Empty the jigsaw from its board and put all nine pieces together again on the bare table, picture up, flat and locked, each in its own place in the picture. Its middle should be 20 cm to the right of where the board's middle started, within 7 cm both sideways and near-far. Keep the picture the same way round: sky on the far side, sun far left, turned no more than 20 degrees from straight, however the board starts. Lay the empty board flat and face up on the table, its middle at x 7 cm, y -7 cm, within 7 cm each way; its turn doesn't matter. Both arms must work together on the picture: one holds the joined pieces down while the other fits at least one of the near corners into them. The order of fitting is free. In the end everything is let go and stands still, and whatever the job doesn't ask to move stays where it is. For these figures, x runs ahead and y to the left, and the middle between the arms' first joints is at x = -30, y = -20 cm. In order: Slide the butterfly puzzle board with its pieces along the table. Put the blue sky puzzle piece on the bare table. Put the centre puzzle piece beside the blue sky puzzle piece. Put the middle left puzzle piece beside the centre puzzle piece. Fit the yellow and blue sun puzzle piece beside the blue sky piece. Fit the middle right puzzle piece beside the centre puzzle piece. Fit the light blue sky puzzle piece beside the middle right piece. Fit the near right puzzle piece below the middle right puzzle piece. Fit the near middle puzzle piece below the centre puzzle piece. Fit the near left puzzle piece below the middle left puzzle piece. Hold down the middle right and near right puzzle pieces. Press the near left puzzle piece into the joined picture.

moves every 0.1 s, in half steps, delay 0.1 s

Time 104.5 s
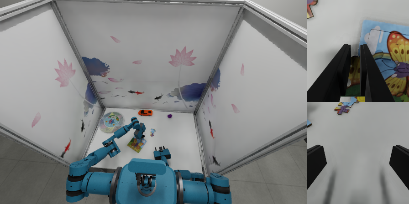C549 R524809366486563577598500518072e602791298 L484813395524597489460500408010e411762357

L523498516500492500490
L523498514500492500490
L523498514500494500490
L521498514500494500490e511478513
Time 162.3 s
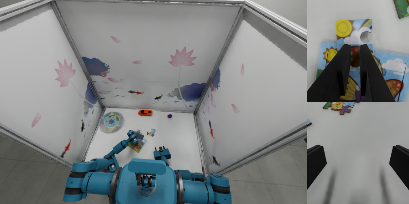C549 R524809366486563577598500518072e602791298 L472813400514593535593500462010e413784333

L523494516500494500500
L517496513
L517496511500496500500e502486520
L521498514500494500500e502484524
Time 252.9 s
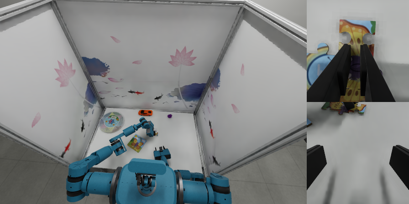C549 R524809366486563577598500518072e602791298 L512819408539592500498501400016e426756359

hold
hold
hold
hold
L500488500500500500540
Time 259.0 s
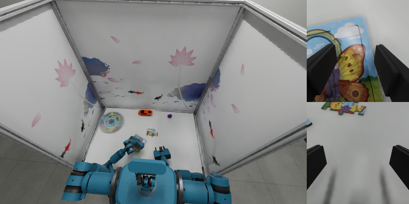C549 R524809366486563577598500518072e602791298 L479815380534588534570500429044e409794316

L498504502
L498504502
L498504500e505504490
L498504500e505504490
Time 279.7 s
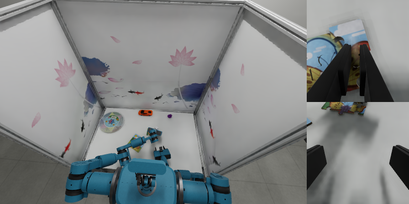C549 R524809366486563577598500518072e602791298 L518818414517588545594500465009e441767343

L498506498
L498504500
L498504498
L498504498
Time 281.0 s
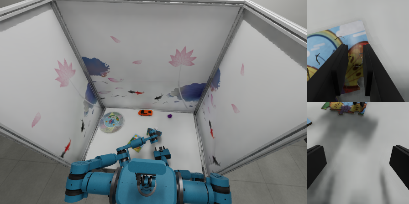C549 R524809366486563577598500518072e602791298 L517819414517588545594499466016e441768343

hold
hold
L502488500500500500540
L502476500500500500540
L502472500500500500530
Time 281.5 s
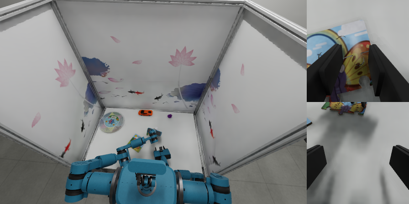C549 R524809366486563577598500518072e602791298 L517817414516588545594500466045e441768343

L502476500500500500514
L502488502
hold
hold
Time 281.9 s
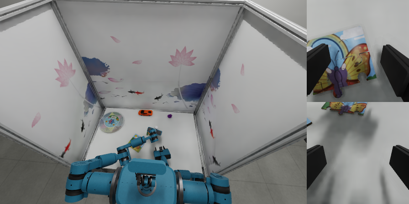C549 R524809366486563577598500518072e602791298 L517814414516588545594500466059e441767344

hold
L491498491500504500484
L483498483498506500484
L479500482498504500493
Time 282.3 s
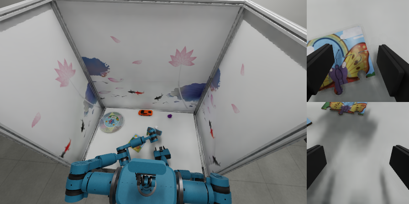C549 R524809366486563577598500518072e602791298 L516813412517588544593500464045e440768343

L479500482498504502500
L481502483498506502500
L481500483
L483500485500504500500
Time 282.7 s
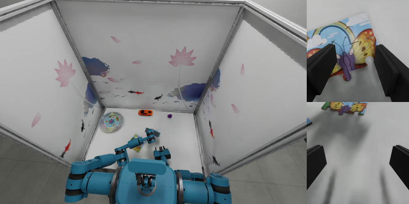C549 R524809366486563577598500518072e602791298 L511813408518589543592500461044e435771343

L485500485498504500500
L481500481498504502500
L481498481498506502500
L481500481498506500500
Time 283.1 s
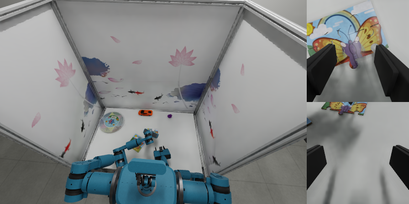C549 R524809366486563577598500518072e602791298 L508813404519589541590501457044e431773342

L481500481498504500500
L481500481498504500500
L487500487e495514484
L485500487500504502500e497514482
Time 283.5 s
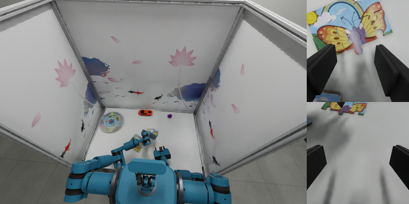C549 R524809366486563577598500518072e602791298 L503813401519590539589501454044e428776340

L483500481498506502500
L481500481498506500500
L481500481498504500500
L479502482498504500500
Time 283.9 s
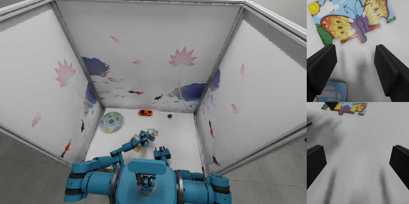C549 R524809366486563577598500518072e602791298 L500812397520590537587501451044e425779338

L481500481498506500500
L487500487e499512484
L487500487498504502500e502514480
L483500481
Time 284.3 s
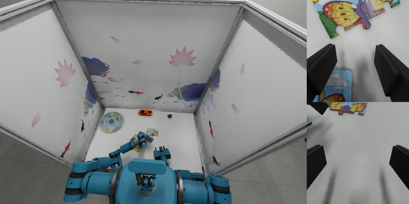C549 R524809366486563577598500518072e602791298 L495812393521591535585501447044e422781336

L481500481498504500500
L480502479498506500500
L481502481498506500500
L481502481498506502500
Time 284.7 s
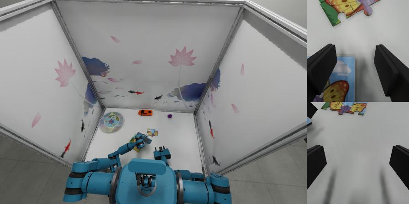C549 R524809366486563577598500518072e602791298 L491812389522592533583500444044e420784333

L485502487e499512482
L485502487500504500500e500514478
L483500481498504500500
L481502481498504500500
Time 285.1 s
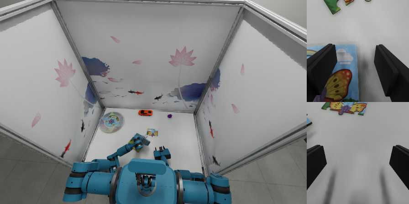C549 R524809366486563577598500518072e602791298 L488813386522592532581501442044e418785331

L481502481498506500500
L479502482
L479502482498504502500e496512478
L485502485e504512478
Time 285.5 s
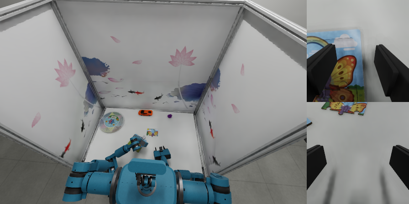C549 R524809366486563577598500518072e602791298 L483813382522593530579501438044e415787329

L489504489498504500500
L487504487
L485504489500504500500
L485504489
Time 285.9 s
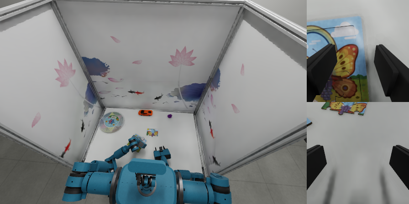C549 R524809366486563577598500518072e602791298 L480814379523593528577500436044e414789325

L485504489498502502500e503510482
L489504491e509508481
L493504492498502498500
L491504493
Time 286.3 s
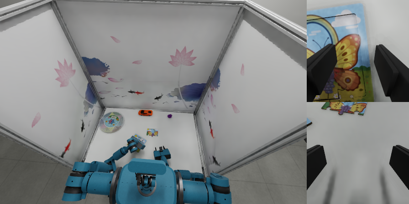C549 R524809366486563577598500518072e602791298 L478814377523594527576500434044e413790323

L491502493500502500500
L494502494
L494502496500502502500e507504487
L494502494e511506485
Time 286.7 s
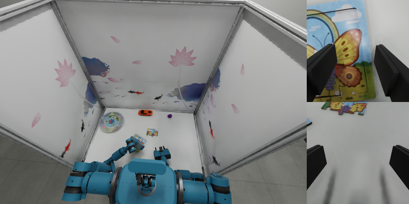C549 R524809366486563577598500518072e602791298 L476815376523594527574501433044e412791322

L498502494
L498500496
L496502500
L498504502
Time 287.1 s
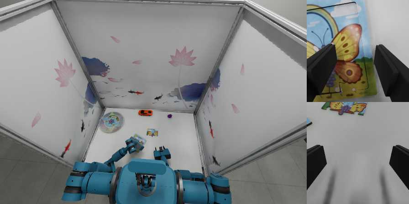C549 R524809366486563577598500518072e602791298 L476815375523594526574501433044e412792320

L498504500
L498504500
L498506502
L498506502
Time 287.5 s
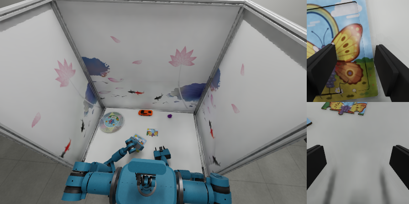C549 R524809366486563577598500518072e602791298 L476816376523594527574501433044e412792320

L498504500e507502491
L498504500e507502491
L498504500
L498504502
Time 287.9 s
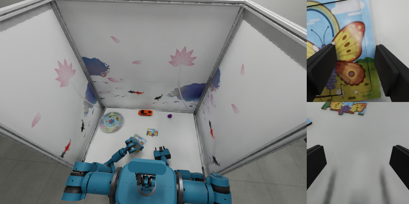C549 R524809366486563577598500518072e602791298 L475817376523594526574501433044e412792319

L498504502
L498504502
hold
hold
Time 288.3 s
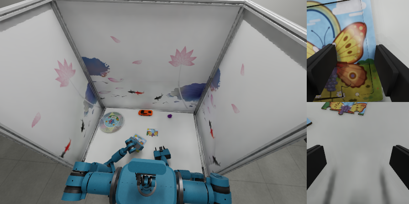C549 R524809366486563577598500518072e602791298 L475817376523594527574501433044e412792318

hold
hold
L498500500498502500472
L498502500498502500472
L496504500500500500484
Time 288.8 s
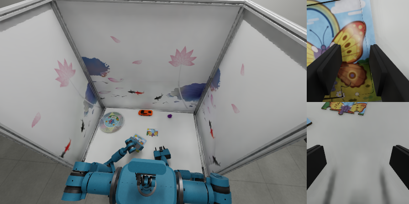C549 R524809366486563577598500518072e602791298 L475818376523594526574500433020e411793318

L496504498
L496504500
L498504500
L498504500
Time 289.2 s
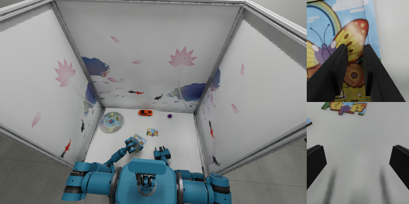C549 R524809366486563577598500518072e602791298 L474819376523594526574500433017e411793318

L498504500
L498504500
hold
hold
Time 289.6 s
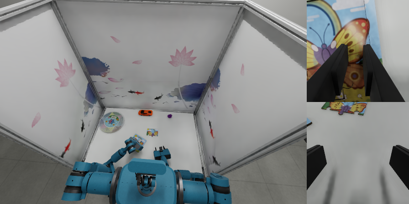C549 R524809366486563577598500518072e602791298 L474819376523594526574500433017e410793318

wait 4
L498502502
L498502502
L500502502
L500504500
L498504500
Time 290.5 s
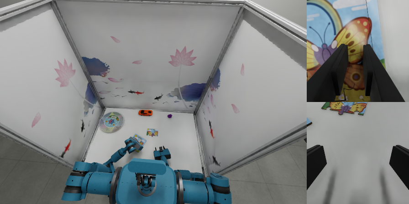C549 R524809366486563577598500518072e602791298 L473820377523594526574500433017e410793318

L500502500
L500502500
L500504500
hold
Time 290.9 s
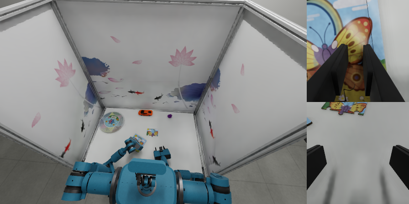C549 R524809366486563577598500518072e602791298 L474820377523594526574500433017e410793318

hold
L500500500500500500500
hold
hold
hold
hold
L500502500
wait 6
L500504500
L502504498
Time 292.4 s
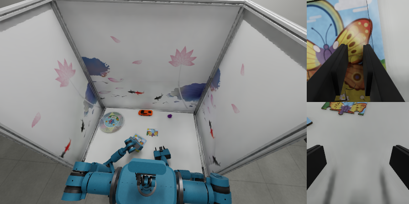C549 R524809366486563577598500518072e602791298 L474819377524593526574500433017e410793318

L500502498
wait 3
L500502500
L500504500
hold
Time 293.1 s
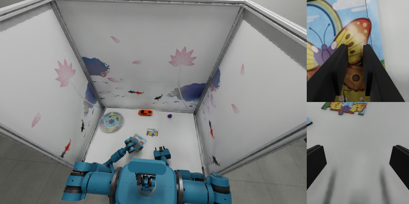C549 R524809366486563577598500518072e602791298 L474820377524593526574500433017e410793318

hold
hold
hold
L500500500500500500491
L500500500500500500491
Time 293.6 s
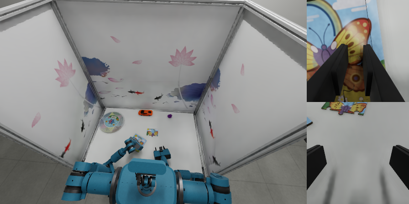C549 R524809366486563577598500518072e602791298 L474820377524593526574500433011e410793318

hold
hold
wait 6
L500500500500500500509
L500500500500500500509
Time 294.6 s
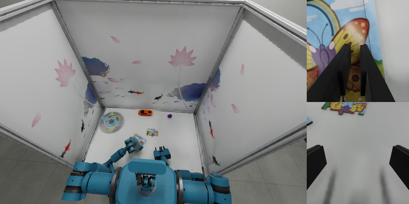C549 R524809366486563577598500518072e602791298 L474820377524593527574500433014e410793318

L500500500500500500505
hold
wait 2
L502494500
L504488500
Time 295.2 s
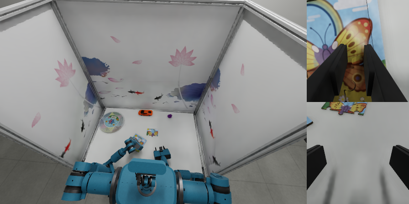C549 R524809366486563577598500518072e602791298 L474820377524593527574500433019e410793318

L504488506500500500525
L503490512500500500525
L501492508500500500512
hold
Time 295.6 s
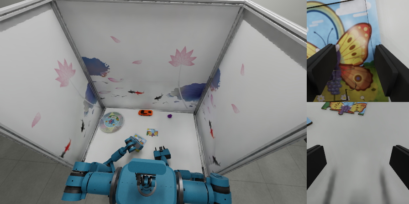C549 R524809366486563577598500518072e602791298 L474818378523594526574500433043e411792319

hold
hold
L500502498500500500472
L500502496500500500472
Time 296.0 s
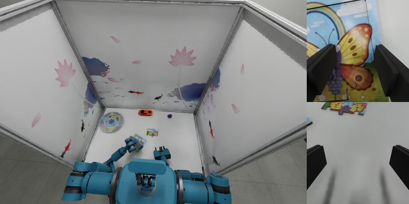C549 R524809366486563577598500518072e602791298 L474818378523594526574500433031e411792320

L500502498500500500485
L500502498
L500502498
L498504498
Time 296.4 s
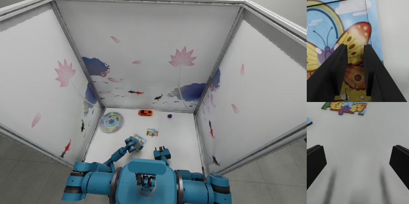C549 R524809366486563577598500518072e602791298 L474818377523594526574500433017e411792319

L498504498
L500504498
hold
hold
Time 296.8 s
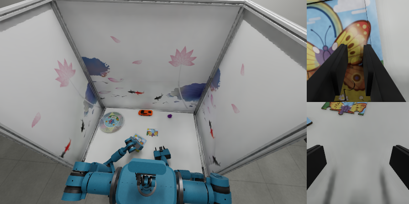C549 R524809366486563577598500518072e602791298 L474819377524594526574500433017e410793318

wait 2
L500502500
L500504498
L500504496
hold
L500502500
L498504500
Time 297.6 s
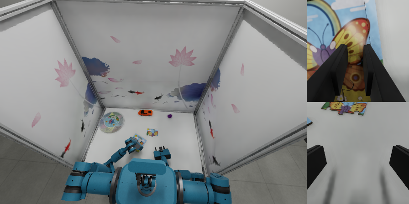C549 R524809366486563577598500518072e602791298 L474820377524594526574500433017e410793318

L498504500
L500504500
Le505504490
Le505504490
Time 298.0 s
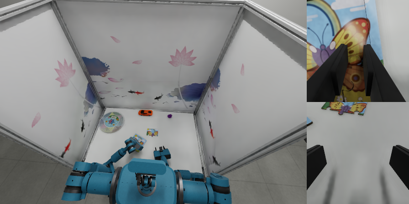C549 R524809366486563577598500518072e602791298 L474820377524593526574500432017e410793318

hold
hold
hold
L500500500500500500490
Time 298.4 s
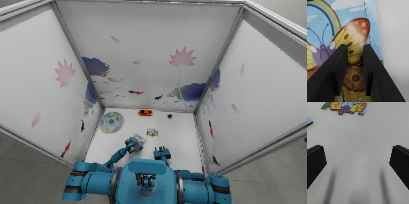C549 R524809366486563577598500518072e602791298 L474820377524593526574500432017e411793317

L500502500500500500490
L500502500
hold
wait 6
L500502498500500500509
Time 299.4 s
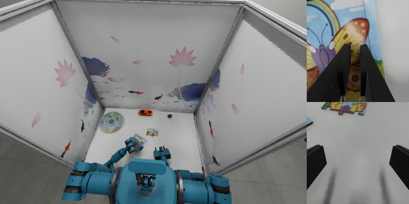C549 R524809366486563577598500518072e602791298 L475820377524593526574500432010e411793317

L500502498500500500509
L500502500500500500505
hold
hold
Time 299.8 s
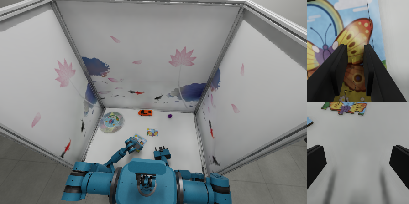C549 R524809366486563577598500518072e602791298 L474820377524593527574500433018e411793317

hold
L500492498
L502486500
L502486506500500500525
L501488510500500500525
L501494508500500500513
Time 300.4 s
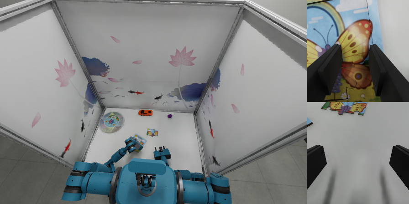C549 R524809366486563577598500518072e602791298 L474818377523594526574500433043e412793318

hold
hold
hold
L502502498500500500472
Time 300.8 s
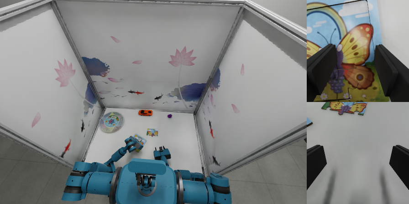C549 R524809366486563577598500518072e602791298 L474817378523594526574500433043e412792319

L502504498500500500472
L502502498500500500485
L502502496
L502504496
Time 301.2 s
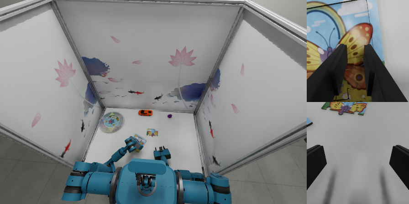C549 R524809366486563577598500518072e602791298 L474818377523594526574500433018e412792318

L502504498
L500504498
L498504498
L498504498
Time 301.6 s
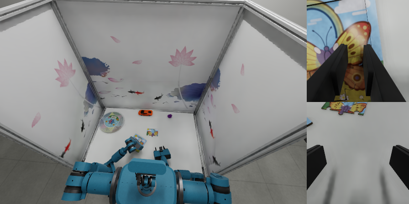C549 R524809366486563577598500518072e602791298 L474819377523594526574500433017e412793318

hold
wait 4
L500502498
L498504498
L498504498
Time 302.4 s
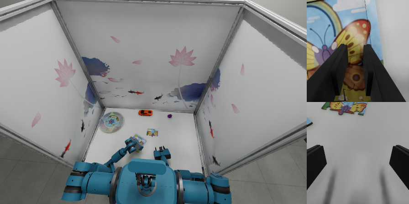C549 R524809366486563577598500518072e602791298 L474820376523594526574500433017e411793317

L498506498
L500504500
L500504500
hold
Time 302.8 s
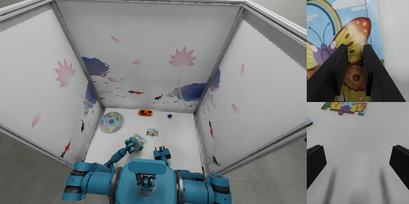C549 R524809366486563577598500518072e602791298 L474820377524594526574500433017e411793317

hold
hold
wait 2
L498502500500500500490
L498502498500500500490
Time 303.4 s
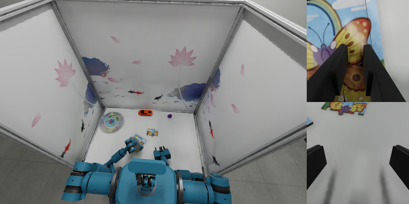C549 R524809366486563577598500518072e602791298 L475820377524593526574500433010e411793317

hold
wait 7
L502496500
L504492502
L504492502
